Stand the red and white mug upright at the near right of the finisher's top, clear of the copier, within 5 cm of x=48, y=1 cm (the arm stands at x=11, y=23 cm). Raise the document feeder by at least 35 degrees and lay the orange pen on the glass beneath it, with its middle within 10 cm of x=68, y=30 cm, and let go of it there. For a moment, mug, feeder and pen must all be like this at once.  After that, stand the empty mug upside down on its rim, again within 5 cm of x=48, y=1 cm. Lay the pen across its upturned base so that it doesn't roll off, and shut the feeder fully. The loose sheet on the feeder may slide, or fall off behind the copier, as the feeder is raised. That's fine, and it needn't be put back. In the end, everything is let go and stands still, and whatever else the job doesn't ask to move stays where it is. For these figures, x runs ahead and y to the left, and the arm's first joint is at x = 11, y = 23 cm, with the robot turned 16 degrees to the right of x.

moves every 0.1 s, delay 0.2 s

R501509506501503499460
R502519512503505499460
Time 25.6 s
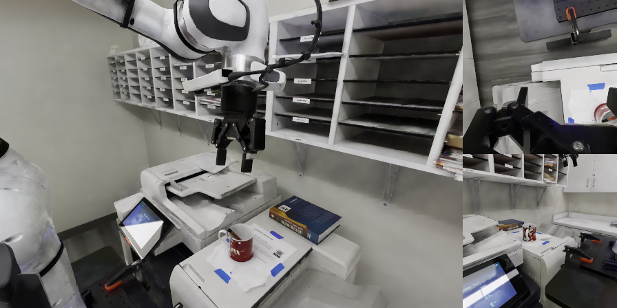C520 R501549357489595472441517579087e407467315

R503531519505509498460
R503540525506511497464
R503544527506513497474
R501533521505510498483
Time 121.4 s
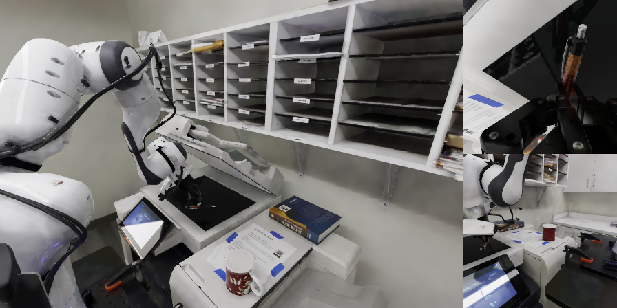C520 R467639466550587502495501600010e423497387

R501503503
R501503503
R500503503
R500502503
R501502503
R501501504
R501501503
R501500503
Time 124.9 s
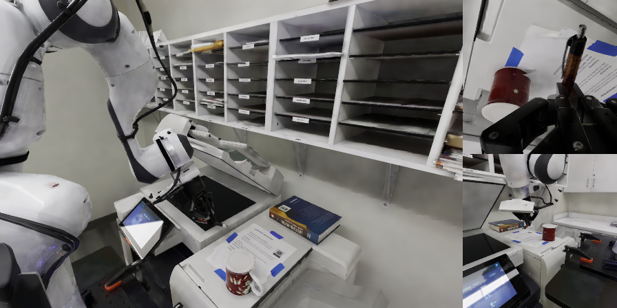C520 R486623413545587479537503593010e427475359

R518494466503508499490
R522494461503509499490
R515495469503507499490
R515495469504507499490
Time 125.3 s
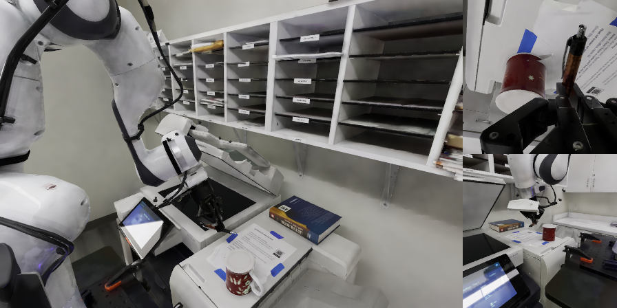C520 R492623405544586475544503590010e429474357

R516496467504508499490
R519496464503509499490
R522496461503508500490
R521496463503506500490
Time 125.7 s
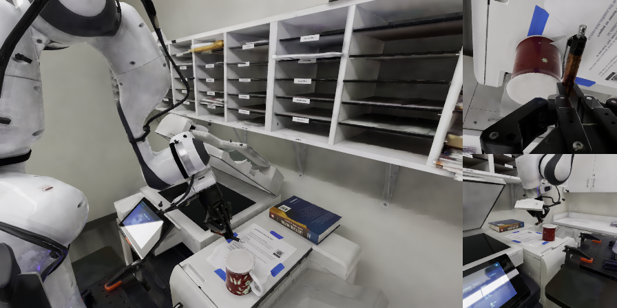C520 R499622396542586472551503586010e432474354

R515496471503503500490
R511498475503501500490
R508500478503499500490
R504500483503499500490
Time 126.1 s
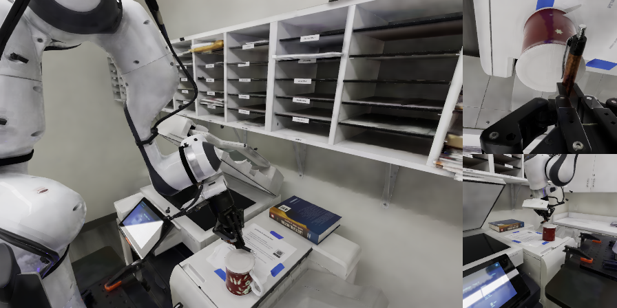C520 R507622386541586469558502582010e434474352

R501505487
R499508492
R498509495
R497511496
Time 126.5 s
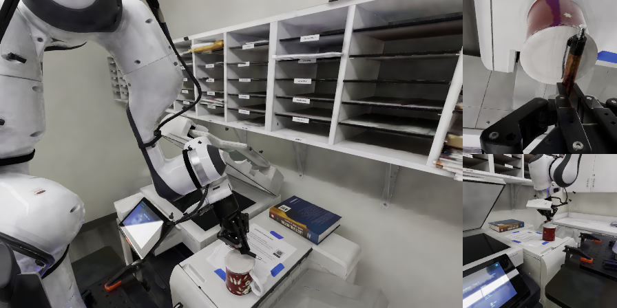C520 R510623381540586470557502582010e436474352

R497512497
R498512497
R499510498
R500509498
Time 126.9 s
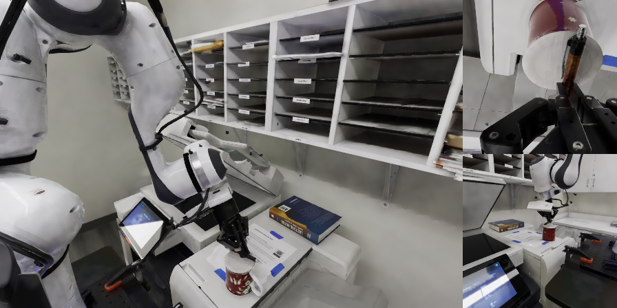C520 R509626381540587470557502582010e437475353

R501508499
R502505499
R503503499
R503501500
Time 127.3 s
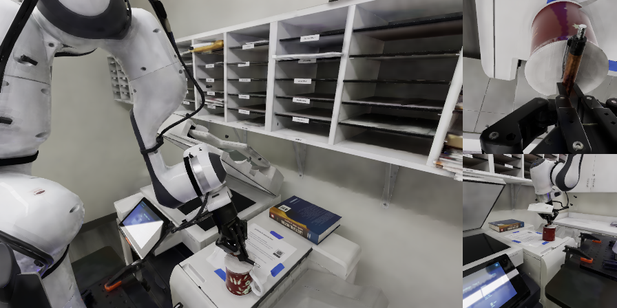C520 R509628380540587470557503582010e437476355

R503501500
R502500500502500499535
R501500499502500499535
R500500499501500499534
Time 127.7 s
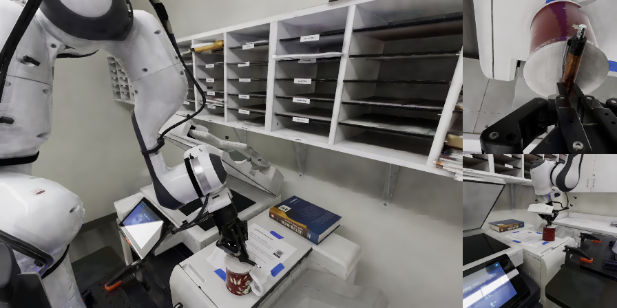C520 R509629380540587470557502582011e438476356

R499500499500500500525
R498501500500500500516
R497501500500500500508
R498501500
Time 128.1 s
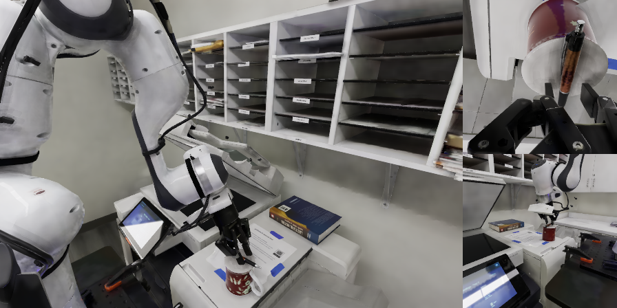C520 R510629380541587471557500582045e438476356

R498500500
R498500500
R498500500
hold
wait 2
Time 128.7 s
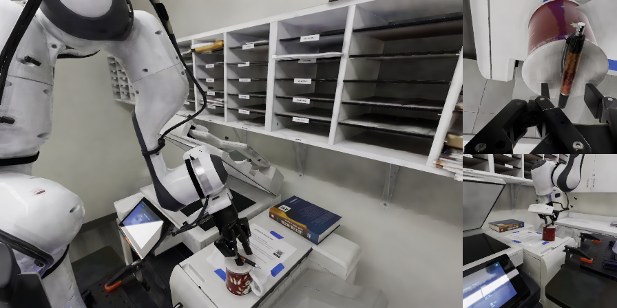C520 R510629380541587472557500582045e438476356

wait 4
R495489503
R490479507
R482460516501499502500
R475444522501499504500
R470434530503498508460
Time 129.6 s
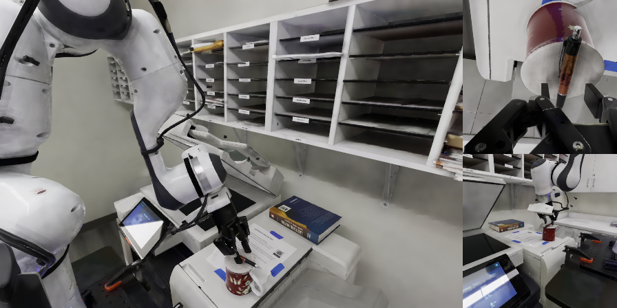C520 R509627382542587472556499583045e436475354

R467430535505496511460
R466430536506495514460
R466432536506494515466
R467434537505494515476
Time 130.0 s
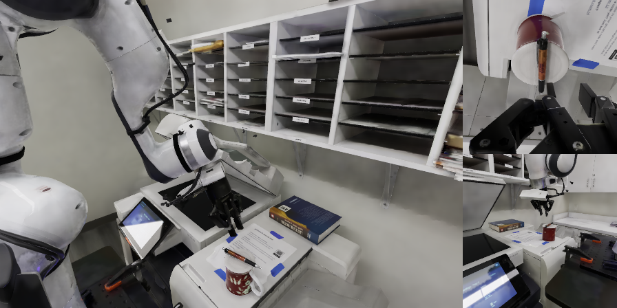C520 R503611393538590477555498583029e430470341

R469434540505494515485
R470435542505493515495
R470436543505493515500
R470437544505493516500
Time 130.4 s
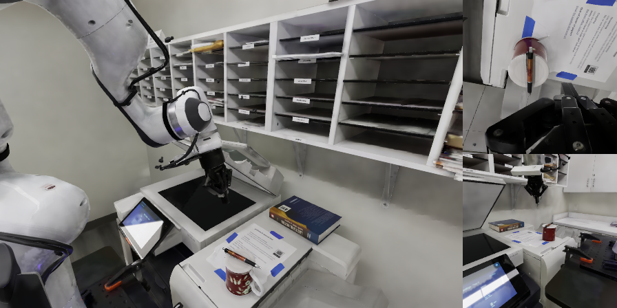C520 R494590406525596486551499586000e425467327

R470437545506493516500
R471438546506493516500
R472439547505493515500
R477449547504493513500
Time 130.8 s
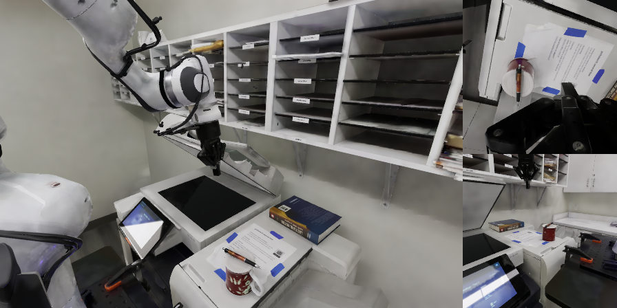C520 R487573419513599495548498588000e425467323

R481459547503494511500
R487472541501495509500
R493484544499495507500
R497491549498496505500
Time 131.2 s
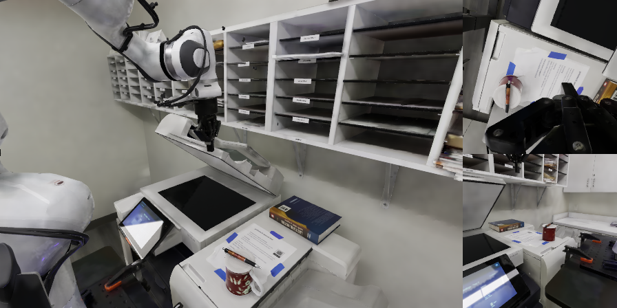C520 R482560430505600501545497589000e425467325

R499495547498496504500
R500497550497497504500
R501499552497497504500
R500499546498497504500
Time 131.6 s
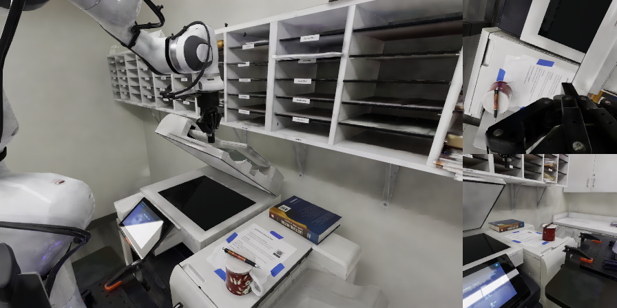C520 R482557441503600502544497590000e425468335

R499505543498496504500
R498511539498496504500
R496521530498496504500
R495528522498497505500
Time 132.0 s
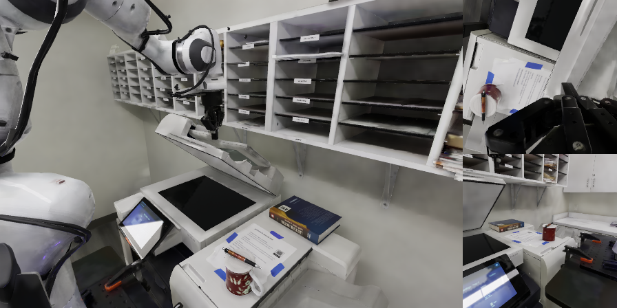C520 R484557453504600501544497590000e425470347

R490536512499497505500
R486541505501497504500
R486534503502497504500
R480536496502497504500
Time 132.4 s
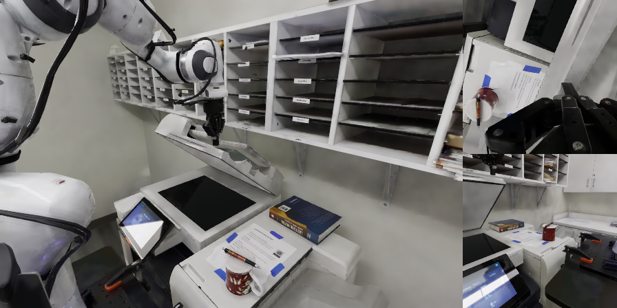C520 R484567457503600498544500590000e425473354

R475543490502497504500
R468547484501497504500
R463549480500497505500
R461548478500498505500
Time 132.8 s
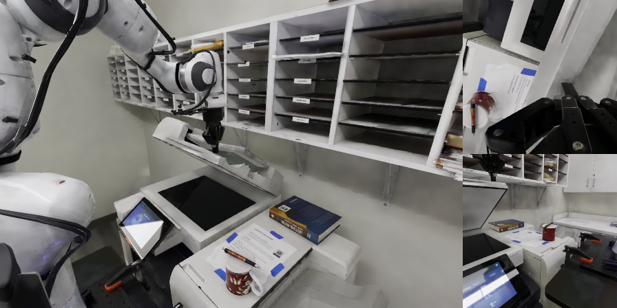C520 R483574456504600500544499590000e425473355

R462546478500498504500
R464546479501499504500
R465546480501499503500
R467545481501500503500
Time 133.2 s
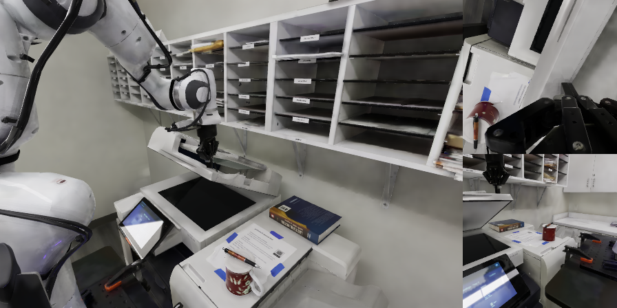C520 R477587451503600499542500591000e425472354

R468546483501500503500
R469548483500500503500
R471548485500500504500
R473551486499501504500
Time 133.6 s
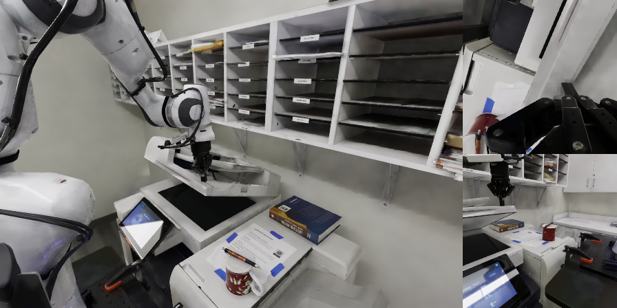C520 R471600445503600500541498591000e424472354

R475553488499501504500
R477553490499500503500
R479554491500500503500e506515528
R481555492500499503500e507517529
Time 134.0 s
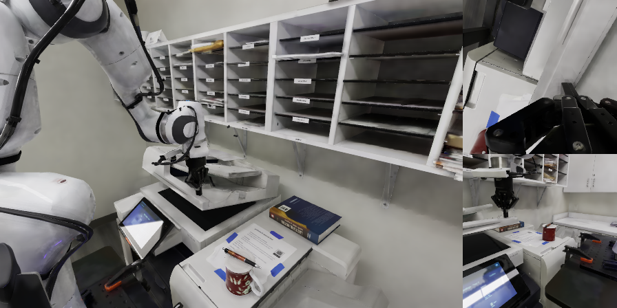C520 R467613441502600500542499591000e424474359

R485547494500500503500
R488543495500500503500
R489538496500499503500
R491529498500499503500
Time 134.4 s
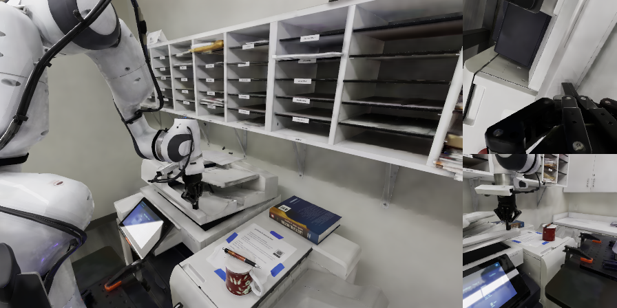C520 R464626439503600500542499591000e425478365

R491526498500499503500
R492523499500499504500
R492520499500499504500
R493519500500499503500
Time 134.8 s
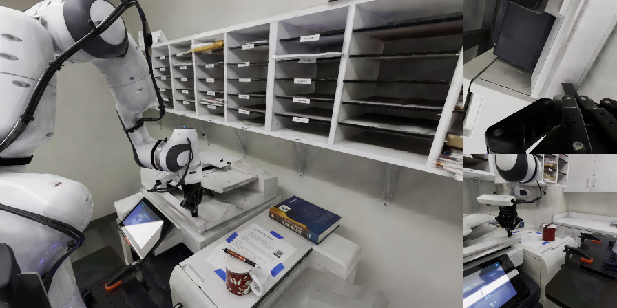C520 R463633438503600500542499591000e425481370

R493518500500499503500
R493517501500499503500
R494516501500499503500
R494515501500499503500
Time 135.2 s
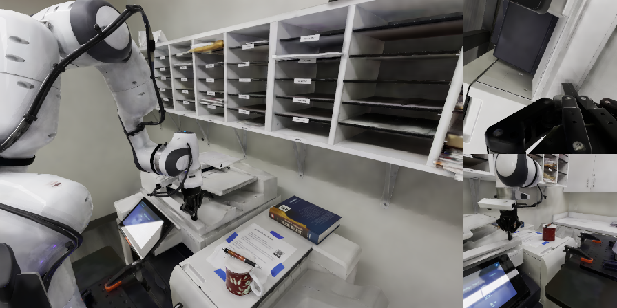C520 R462636438503600500542499591000e426482372

R494515501500499503500
R494515502500499503500
R495514502500499503500
R495513502500499503500
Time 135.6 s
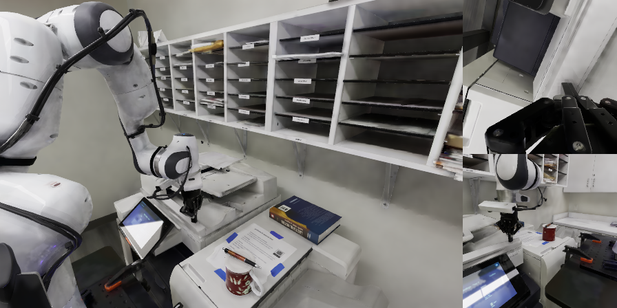C520 R462638437503600500542499591000e426484373

R495511503500499504500
R495509503500499504500
R495508503501499503500
R495508503500499503500
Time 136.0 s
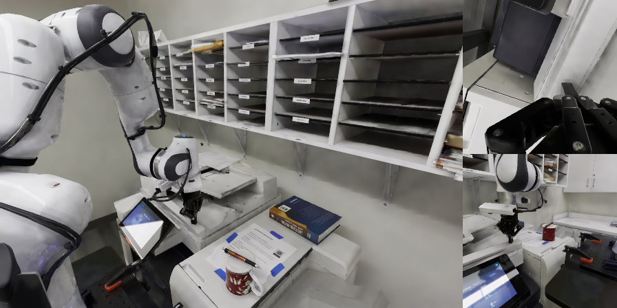C520 R462639437503600499542499591000e426484374

R495507503500499503500
R496507503
R497505503
R498503502
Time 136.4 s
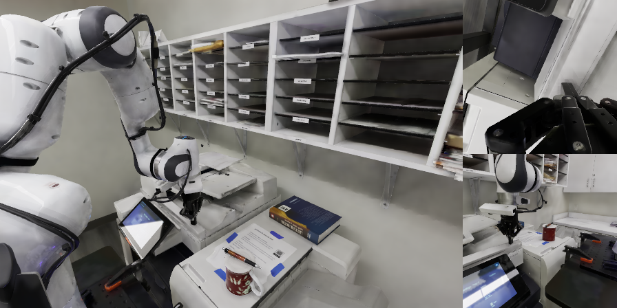C520 R461640437501600500542500591000e427485375

R499502502
R499502501
hold
hold
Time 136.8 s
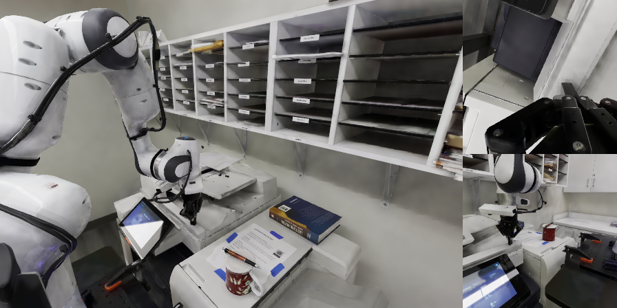C520 R461641438500600500541500591000e427485375

R500502499
R500502499
R500502499
R500502499
R500502499
R500502499
R500489498
R500476498
R504459487500500500540
R508443476500500500540
R512431463500500500540
R511426452500500500540
R504442457500500500540
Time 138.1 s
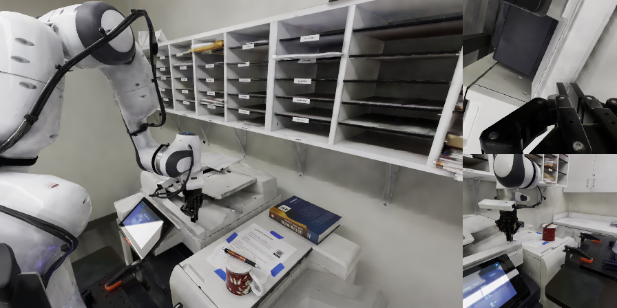C520 R464633437500600500541500591020e427481369

R501444455500501500540
R500446453499501500540
R501451455499501500540
R500455460500502500532
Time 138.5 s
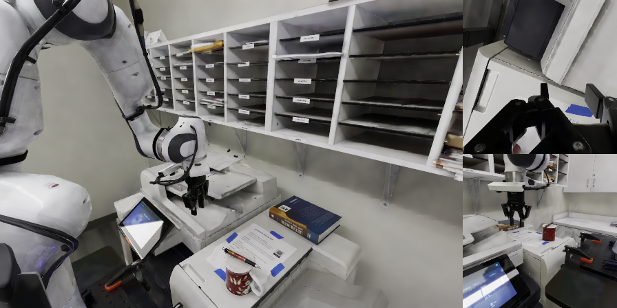C520 R468618428500600500540500592055e426473354

R497468469501502500523
R495479476500502500515
R494488482500502500506
R495492485
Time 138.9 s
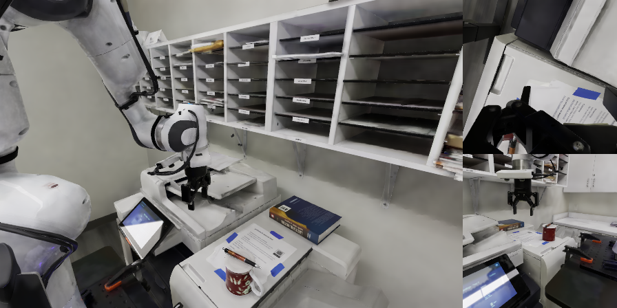C520 R470609422500600500540500592088e426469342

R496494486
R496493487
R496493489
R496493493
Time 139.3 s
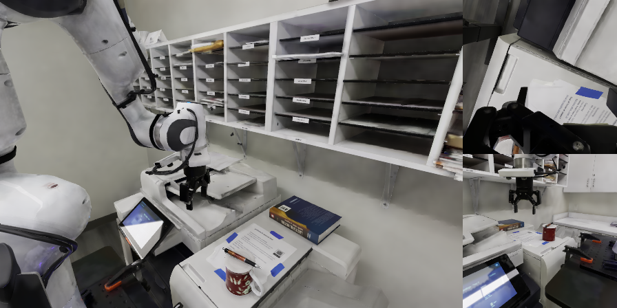C520 R469609420500600500540500592087e425468340

R497494497
R498497500
hold
R500502501
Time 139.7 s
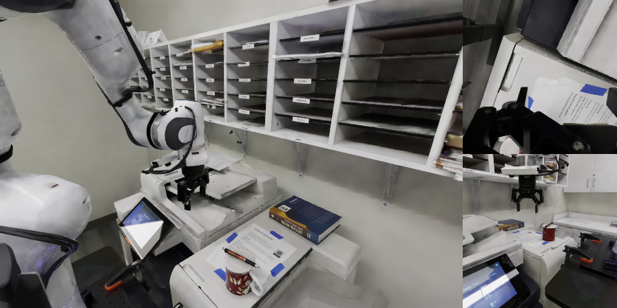C520 R469607418500600500541500591087e425468336

R501502501
R502502501
R502502501
R502502501
R502502501
R502502501
R502502502
R502501502
R502500502
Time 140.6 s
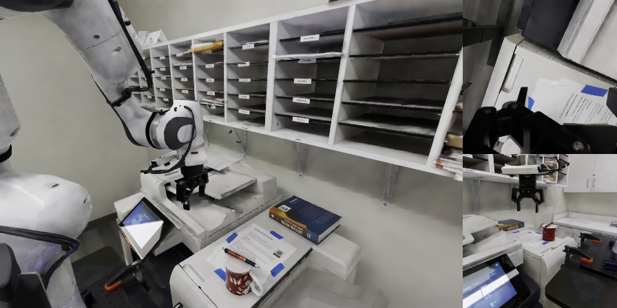C520 R468607417500600500541500591087e425468335

R502499503
R502499503
R501500502
hold
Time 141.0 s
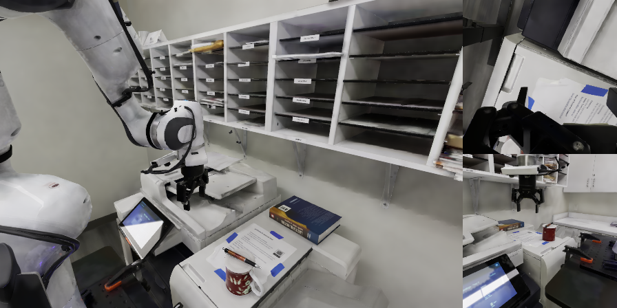C520 R468607417500600500541500591087e425468336

hold
hold
hold
hold
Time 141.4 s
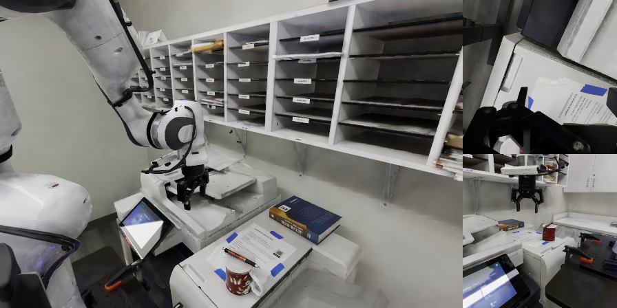C520 R469607418500600500541500591087e425468336

hold
hold
hold
hold
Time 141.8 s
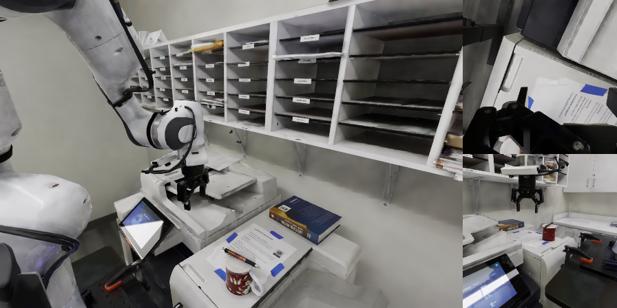C520 R469607418500600500541500591087e425468336

hold
hold
hold
hold
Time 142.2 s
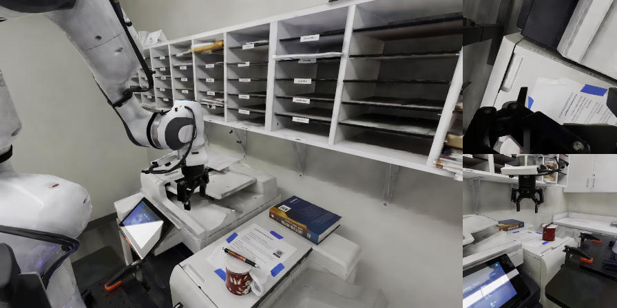C520 R469607418500600500541500591087e425468336

done
